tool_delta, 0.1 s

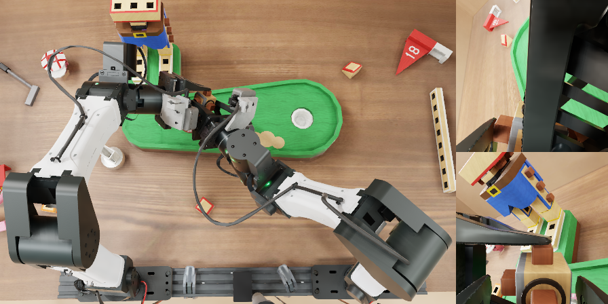R -54 743 319, -52 21 83, 72 63 30, 59. L -59 745 329, 87 47 17, -17 59 -79, 54. Camera 907, -1 96 28, 100 1 0

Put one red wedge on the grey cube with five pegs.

R500498503501499499499 L500500500500500500487
